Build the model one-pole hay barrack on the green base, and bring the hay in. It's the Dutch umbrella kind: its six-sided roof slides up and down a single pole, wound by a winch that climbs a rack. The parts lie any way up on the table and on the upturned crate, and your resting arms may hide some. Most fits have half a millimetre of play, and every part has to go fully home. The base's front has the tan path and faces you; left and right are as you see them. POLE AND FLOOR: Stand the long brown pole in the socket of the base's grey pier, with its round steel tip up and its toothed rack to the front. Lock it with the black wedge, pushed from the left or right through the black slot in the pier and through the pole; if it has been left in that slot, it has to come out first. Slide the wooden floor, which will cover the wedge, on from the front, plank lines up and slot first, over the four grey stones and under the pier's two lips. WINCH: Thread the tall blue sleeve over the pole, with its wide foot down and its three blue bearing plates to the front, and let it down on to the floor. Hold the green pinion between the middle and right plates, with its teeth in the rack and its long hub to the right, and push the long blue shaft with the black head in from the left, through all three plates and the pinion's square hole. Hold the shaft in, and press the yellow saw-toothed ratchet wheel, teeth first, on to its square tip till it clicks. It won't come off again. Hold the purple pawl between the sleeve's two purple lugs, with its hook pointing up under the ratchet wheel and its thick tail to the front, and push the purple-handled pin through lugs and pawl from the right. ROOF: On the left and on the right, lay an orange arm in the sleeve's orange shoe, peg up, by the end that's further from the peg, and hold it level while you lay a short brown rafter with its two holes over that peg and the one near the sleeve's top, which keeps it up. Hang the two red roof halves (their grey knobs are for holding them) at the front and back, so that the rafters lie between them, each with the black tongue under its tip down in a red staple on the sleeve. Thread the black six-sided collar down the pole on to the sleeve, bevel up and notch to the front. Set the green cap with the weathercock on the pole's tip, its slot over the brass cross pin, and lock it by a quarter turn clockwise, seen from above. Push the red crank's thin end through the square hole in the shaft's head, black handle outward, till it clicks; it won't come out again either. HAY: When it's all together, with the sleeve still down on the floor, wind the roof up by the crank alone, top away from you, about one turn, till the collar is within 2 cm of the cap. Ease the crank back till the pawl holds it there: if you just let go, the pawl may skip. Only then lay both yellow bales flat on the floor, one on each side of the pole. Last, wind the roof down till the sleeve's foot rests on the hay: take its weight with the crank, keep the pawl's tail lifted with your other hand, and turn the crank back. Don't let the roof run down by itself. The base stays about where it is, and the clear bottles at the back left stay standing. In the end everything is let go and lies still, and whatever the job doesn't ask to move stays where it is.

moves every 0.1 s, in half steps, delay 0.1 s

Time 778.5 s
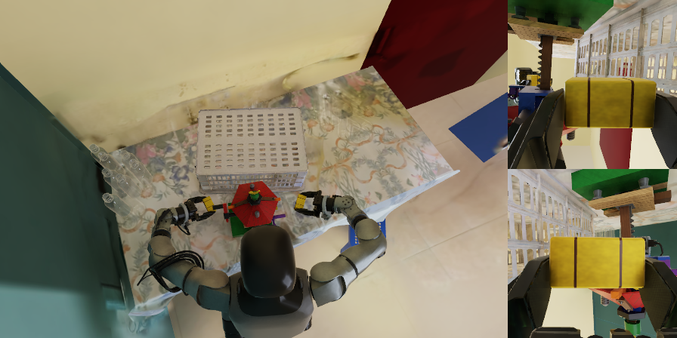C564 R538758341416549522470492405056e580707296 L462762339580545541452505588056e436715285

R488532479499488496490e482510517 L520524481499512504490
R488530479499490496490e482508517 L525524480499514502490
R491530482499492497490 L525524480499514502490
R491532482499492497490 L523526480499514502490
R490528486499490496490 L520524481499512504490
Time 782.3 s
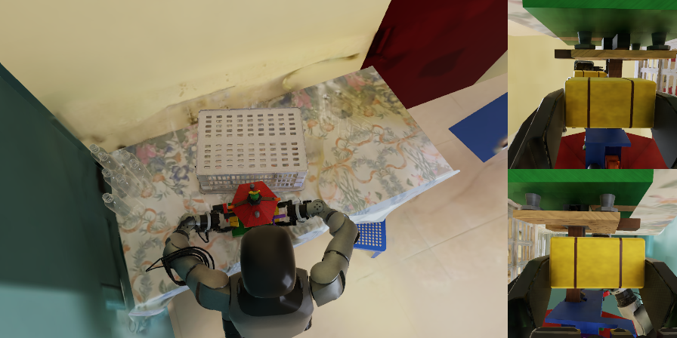C564 R516770332412547499502502400056e565716305 L483772328590539518481500598056e444723290

R508512494 L497506495
R508512494 L497506495
R509512492 L499506496
R509512492 L497506495
R509512492 L497506495
R508512494 L499506496
R508512494 L499506496
R510512495 L499506497
R511512493 L499506496
R510512495 L497506497
R508512494 L497504495
R508512494 L497504495
R508510494 L499504496
R508510494 L499506497
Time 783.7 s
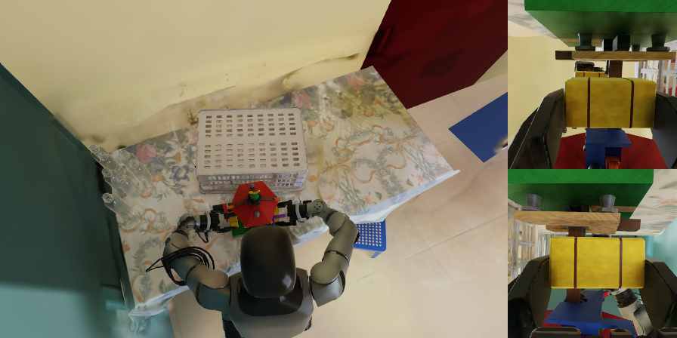C564 R516770332412547499502502400056e565716305 L483772328590539518481500598056e444723290

R509512492 L499504497
R510510495 L499504497
R510510495 L497504497
R510512495 L499504497
R511512497 L499504497
R511510497 L499504497
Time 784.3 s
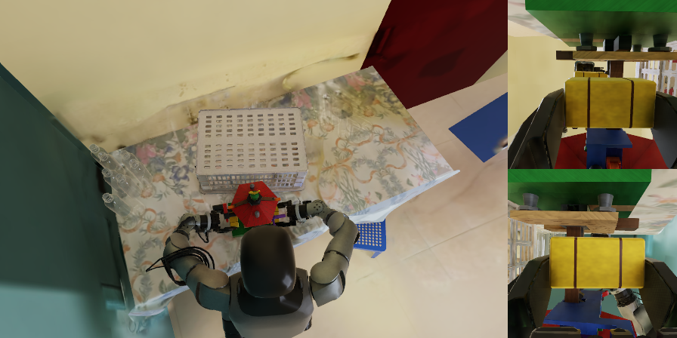C564 R516770331412547499502502400056e565716305 L483772328590539517481500598056e444723290

R510510495 L499504497
R508510494 L497504497
R508510494 L499504497
R510510495 L499504497
R510510495 L499504497
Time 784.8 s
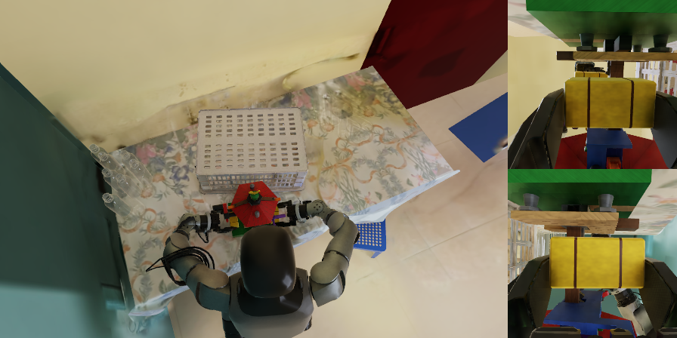C564 R516770331412547499502501400056e565716305 L483772328590539517481500598056e444723290

R509510497 L499504497
R511510497 L499502497
R511510497 L499504497
R511510497
R511510497
R511510497
R500514500 L510504503
R489518503495500496490 L517506507499498502490
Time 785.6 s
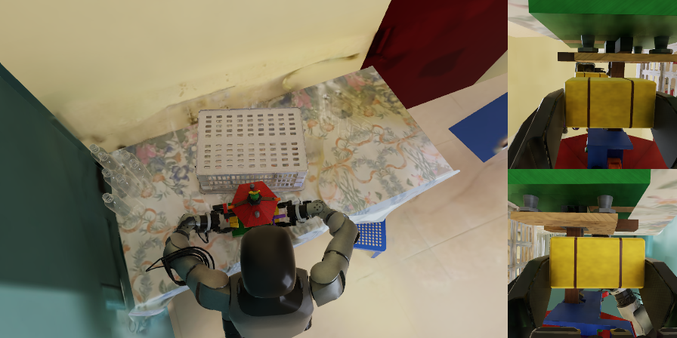C564 R516771331412548499502502400056e564717305 L484773328590539517482500598056e444723290

R482518505494500498490 L519506508
R482512509494504498490 L520504508
R481506513 L523504507
R480508511 L522502509500498500490
R482504509 L517502507
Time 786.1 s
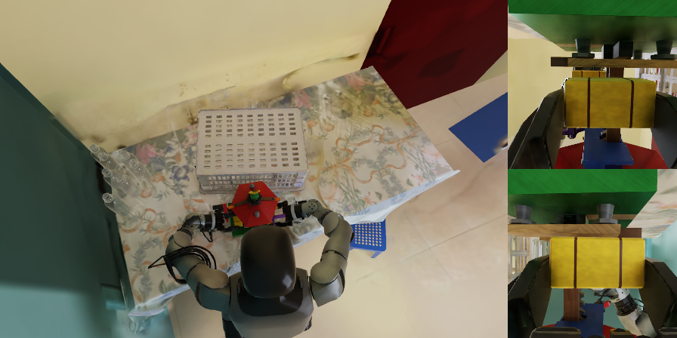C564 R512774331413549496504498400056e561719305 L487774330589541519480500598056e445723292

R486502512 L516500503
R487502509 L515500505
R484500510 L515498505
R486500510 L515500505
R489498509 L510498503e510496514
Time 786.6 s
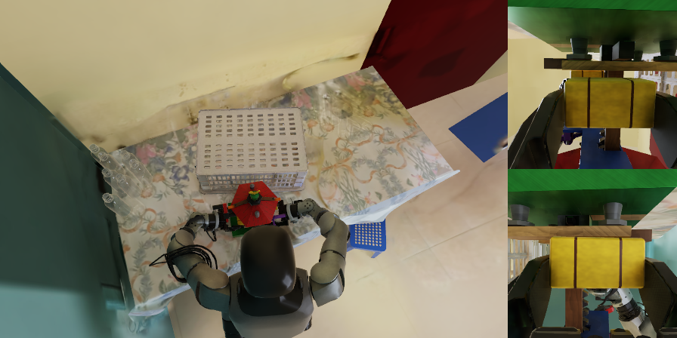C564 R509774332413549496504498400056e559720305 L490775331589541519479500598056e446723293

R489498509 L511498504e510496514
R489498509 L509496505
R489498507 L509500505
R489498509 L511496505
R487498509 L510496507
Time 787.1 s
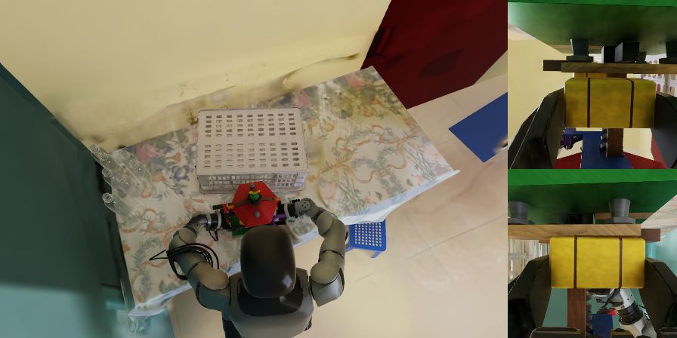C564 R507774333413549496503498400056e557720306 L492775331590541518480501598056e448723294

R487498509 L510496507
R491498510 L509498505
R495498509 L509496505
R498498508 L511496505
R499498504 L513498506
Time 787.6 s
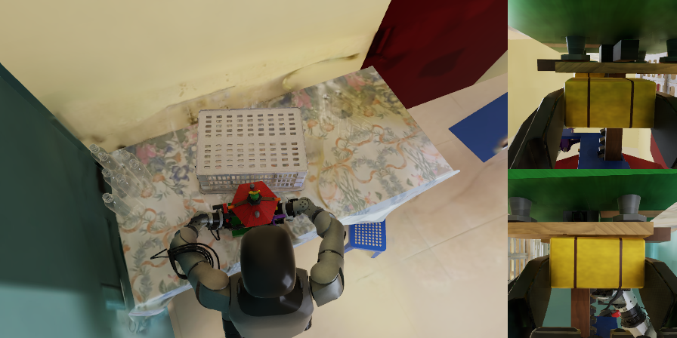C564 R505774334413549497503499400056e556721306 L493775332589541519479500598056e448723295

L513498504
L513498506
L509498505
L507498504
L503496503
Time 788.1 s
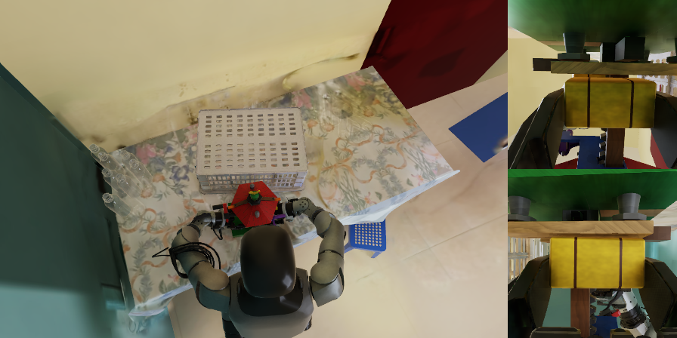C564 R505774333413549497503498400056e556721306 L496775332590541518480501598056e449723295

L503496503
L503496503
L501498503
hold
L504496501
L501496503
L502498501
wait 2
L502498501
hold
R497500501 L502500501501502498490
R495502503499502497490 L501504503501502496490
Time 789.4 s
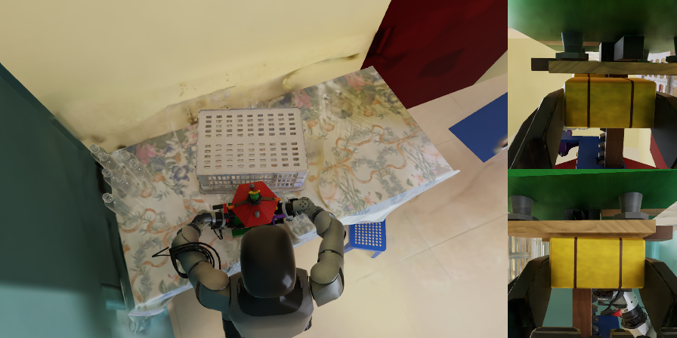C564 R505774334413549497502498400056e556720306 L496775332590541518480501598056e450724295

R494502505 L499506504
R493504502501500496490 L497504510
R498508499 L498502508
R498508499 L498502506
R499508497 L497504503
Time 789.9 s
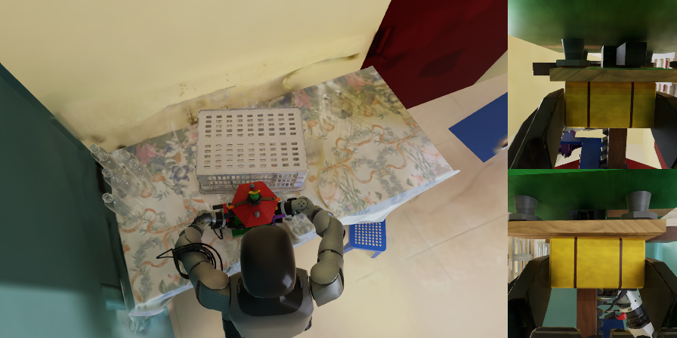C564 R504774335414550499501499400056e555720306 L496776332591539517482500598056e451726295

R501506496 L497502503
R501506496 L497502503
R502506494 L497502503
R501506496 L497504501
R502506494 L497504501
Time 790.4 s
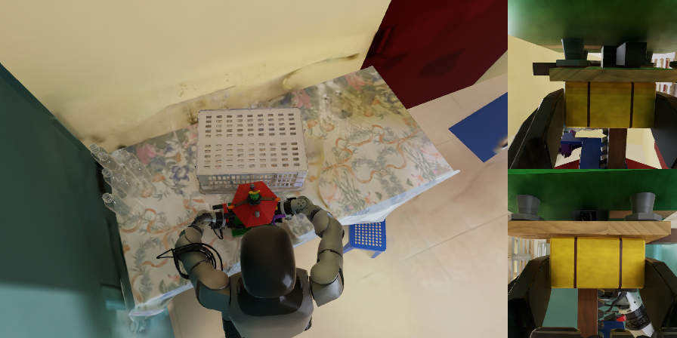C564 R504775335414551498502500400056e555720306 L496776332591539517482500598056e451726295

R501506496 L497502503
R502506494 L497502501
R502506494 L497502501
R502506494 L497502501
R502506494
R502506494
R502506494
R502506494498500499517 L499502502500498500517
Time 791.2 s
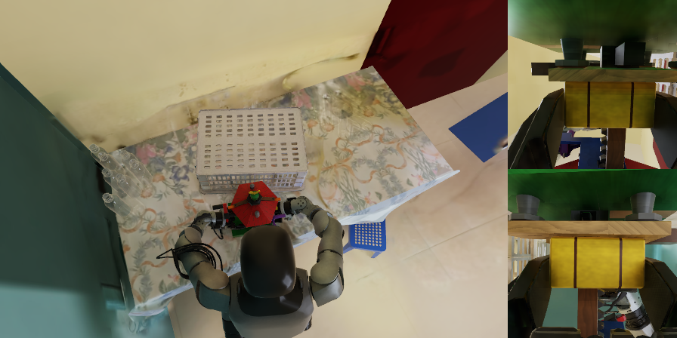C564 R504775335414551498502500400056e555721306 L496776332591538517481500598056e451726295

R502506494498500499517 L499502502500498500517
R502506494498500499514 L498502499500500500514
R501504496
R501502496
L504496501
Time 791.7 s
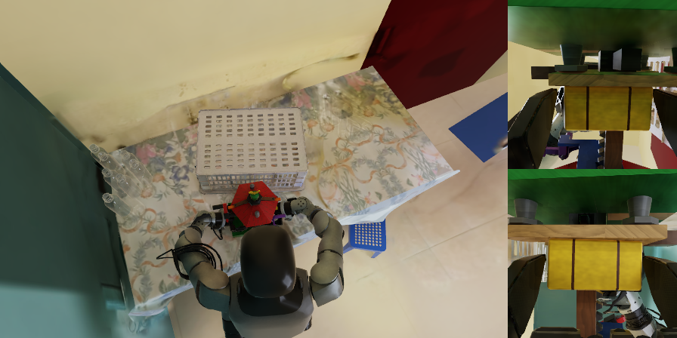C564 R504775335414551498501499400071e555721306 L495777332590540518480500598072e451726295

L504496501
hold
L501498503
L501498503
L501498503
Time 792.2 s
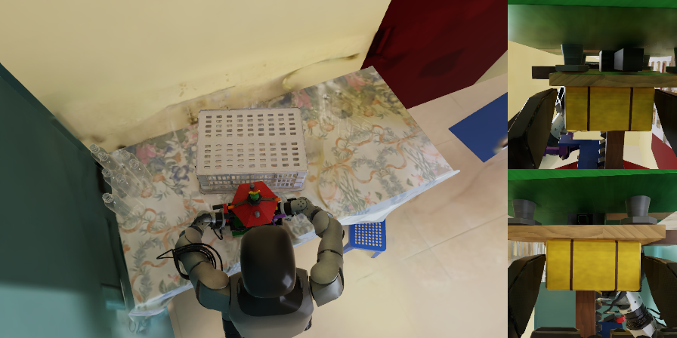C564 R504775335414551498501499400071e555721306 L496777332590539518480500598072e451726295

hold
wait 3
R512498502 L490496497
R523496501 L478494495
R527494502 L473494494
R527494500 L472494496
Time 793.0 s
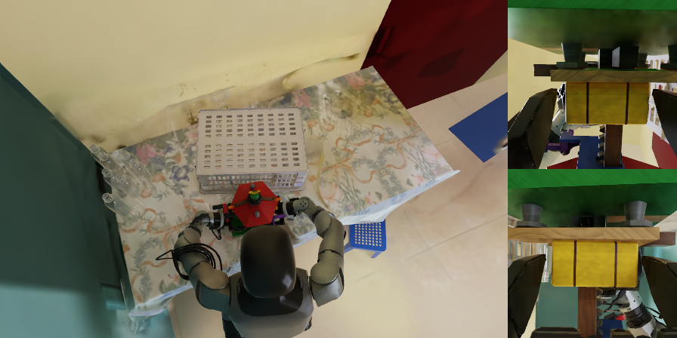C564 R508775335414551499501499400071e557720306 L493776332590539518481500598072e450726294

R528494498 L470492497
R530492499 L465490498
R531490501 L464492495
R529490501 L468492496
R525492495496504505500 L467492498498494499500
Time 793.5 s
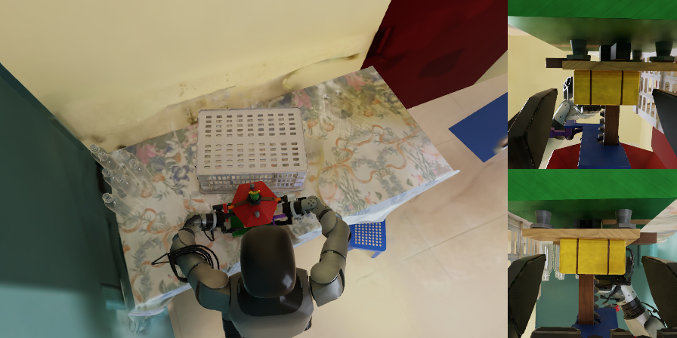C564 R515774335414552498502499400071e561719305 L487774330591539517481500598072e447725292

R521492492493508508500 L465490498496490499500
R522492490491508510500 L466490496493488496500
R521492488491508510500 L469492492491488495500
R520492489491508510500 L470494495491490495500
R519492487488510511500 L468492496491486495500
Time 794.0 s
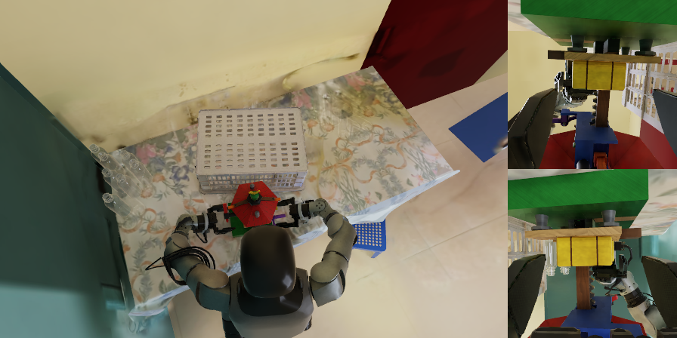C564 R520773332412548499497493400071e565719303 L479772329590538523474505596072e443723290

R517492484488514513500 L468490496489482495500
R518490483486516512500 L465490498489480495500
R516490482486514512500 L470490497488480492500
R514490481485514514460 L469490499488480492469
R514490483485516514460 L467490498487478494469
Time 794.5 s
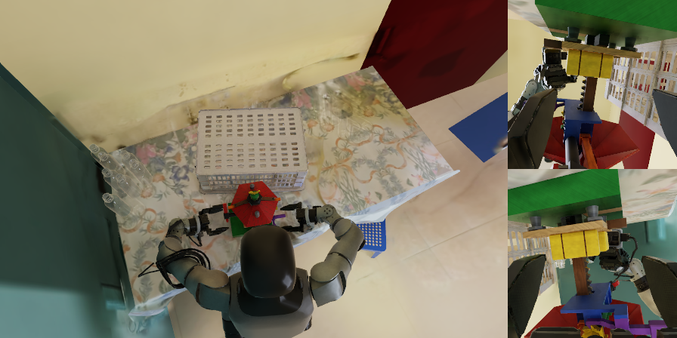C564 R524771328409541504488482402058e570718300 L472770329588536532461513591059e439720287

R514488483485518514460 L469492499487478494482
R511488485485516514462 L471492499489478495500
R511488485485516514474 L471492499489478495500
R513486485485516514492 L469492499489478495500
R514486483485518514500 L467492498488476492500
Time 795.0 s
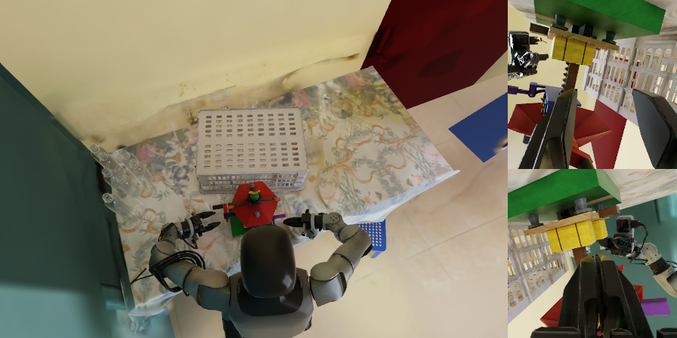C564 R528769325406533511479471407000e574717297 L465768329583536543448522583041e436716283

R511488485487516515500 L471494499489478495500
R509486486485516514500 L471492499489478495500
R510484488485516514500 L469492499489478495500
R510484486483518516500 L466492500490476493500
R509490486485514514500 L471494499491480495500
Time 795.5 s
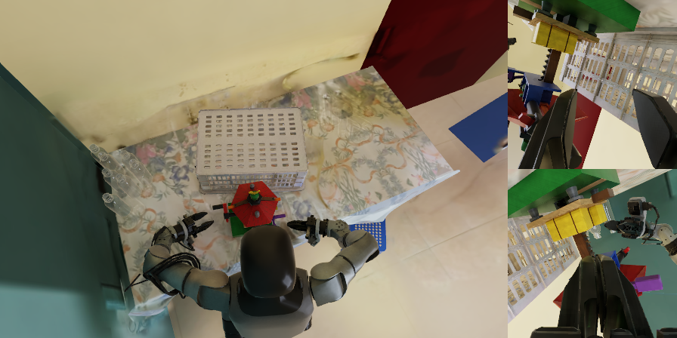C564 R531766322405526519471459413000e578715294 L458766329576536554436529571041e433712280

R508488488485516514500 L471494497489478495500
R508486488483516514500 L470492497487476494500
R508484488481518515500 L467492498488474492500
R505490489486514512500 L475494499492480493500
R504490489483514514500 L473494500492480493500
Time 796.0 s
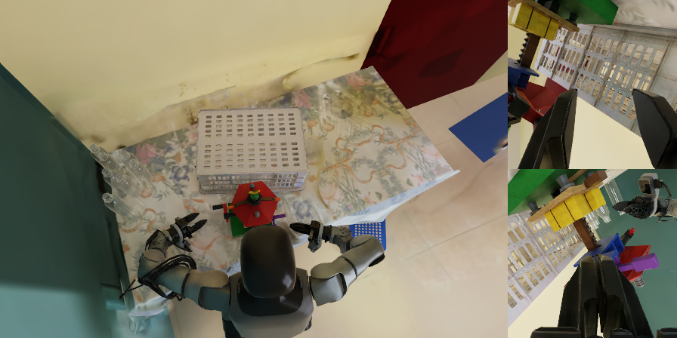C564 R532763320406519528466448422000e581714291 L452764329568537563427537557041e431709277

R505488489483516516500 L468494496489476495500
R506486487480518517500 L464494495487472494500
R504490489483512514500 L476496497489480495500
R501490490483512514500 L478496497490480493500
R501490490480514517500 L472494496490476493500
